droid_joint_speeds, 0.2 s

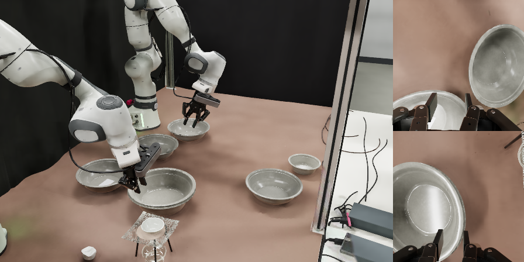R joints 32 -2 3 -144 26 152 19, 398 -208 154, 3 29 -96, -11 -95 -29, 31. L joints 0 -7 -14 -152 -28 127 56, 321 377 124, -31 -28 -91, -69 -58 42, 45. Camera 984 -1109 860, -35 83 -43, 92 39 0

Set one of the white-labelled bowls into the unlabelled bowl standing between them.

[0.00, 0.00, 0.00, 0.00, 0.00, 0.00, 0.00, 0.65, 0.15, 0.36, 0.15, 0.43, 0.40, -0.35, 0.44, 0.50]
